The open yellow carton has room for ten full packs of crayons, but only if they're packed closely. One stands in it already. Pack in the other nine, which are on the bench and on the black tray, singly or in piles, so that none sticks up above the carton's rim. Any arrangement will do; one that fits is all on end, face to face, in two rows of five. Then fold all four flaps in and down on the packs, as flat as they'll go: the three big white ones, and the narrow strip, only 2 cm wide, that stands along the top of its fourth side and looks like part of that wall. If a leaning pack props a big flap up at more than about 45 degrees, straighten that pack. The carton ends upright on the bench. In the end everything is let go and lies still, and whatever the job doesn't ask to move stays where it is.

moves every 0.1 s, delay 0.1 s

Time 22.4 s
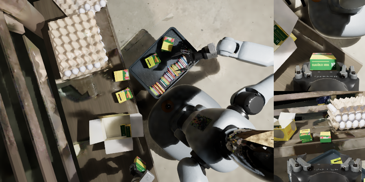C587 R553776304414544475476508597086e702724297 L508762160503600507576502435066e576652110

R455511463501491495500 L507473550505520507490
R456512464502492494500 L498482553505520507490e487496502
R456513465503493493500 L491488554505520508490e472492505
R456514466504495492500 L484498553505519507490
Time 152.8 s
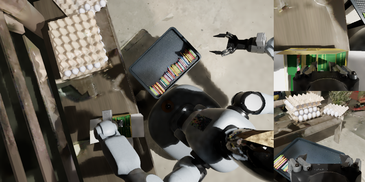C587 R605751329421558520525501597085e718714242 L475784218510599501599490513031e515647170

L499504497
L500503499e505498514
L500502500e507497516
L500502498
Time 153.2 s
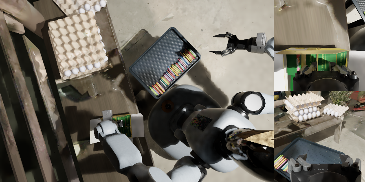C587 R605751329421558520525501597085e718714242 L475786217510599501599490513031e517646176

L500502499
L500502500
L500502500
L500502500
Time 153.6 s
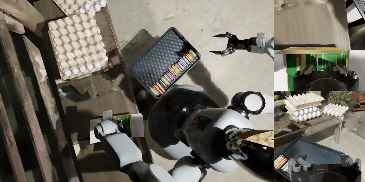C587 R605751329421558520525501597085e718714242 L475786217510599500599490513031e518645178

L499502500e502500506
L500502500e502500506
L500502499
L500500500
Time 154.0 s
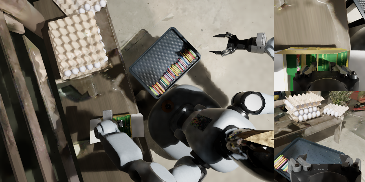C587 R605751329421558520525501597085e718714242 L475786217510599501599490513031e518645179

hold
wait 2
L500500500500500500483
L500500500500500500483
L500501500500500500488
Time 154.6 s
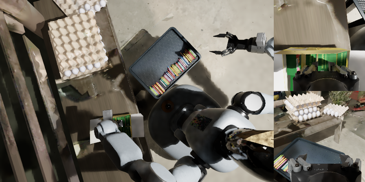C587 R605751329421558520525501597085e718714242 L475786217510599501599490513026e518645179

L500501500500500500491
L500500500500500500491
L500500500500500500491
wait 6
L500499500
L500498500
L500497500500500503490
L500497500499500505490
L501497499499500506490
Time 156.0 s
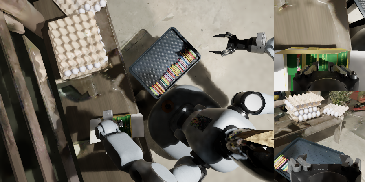C587 R605751329421558520525501597085e718714242 L475786217508600500599492513025e519645179

L500497500499500507490
L499498500499500507490
L499498500499501507490
L499498500500501504490e503497493
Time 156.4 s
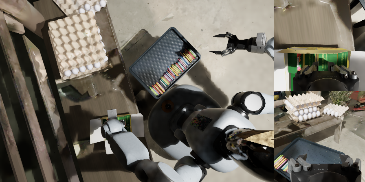C587 R605751329421558520525501597085e718714242 L475786217499600499599501514025e523642180

L499499500e499499492
hold
L498498500
L498498500
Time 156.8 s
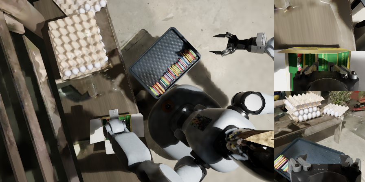C587 R605751329421558520525501597085e718714242 L475786217497600499599503513025e524642179

hold
L499500500500500501514
L499500500500500501507
hold
hold
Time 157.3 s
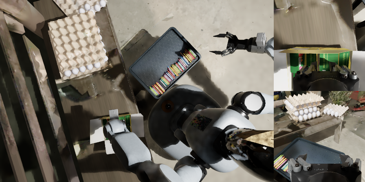C587 R605751329421558520525501597085e718714242 L474786217496600499599504513032e524642179

L502495500499500497500
L502489501499501495500
L495484511
L494484518
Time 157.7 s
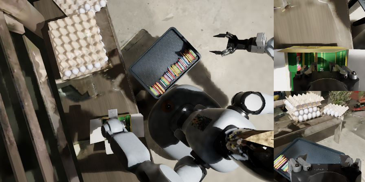C587 R605751329421558520525501597085e718714242 L475783217501600498599500512032e524642179

L495490525
L495496528
L497504519
L498508510
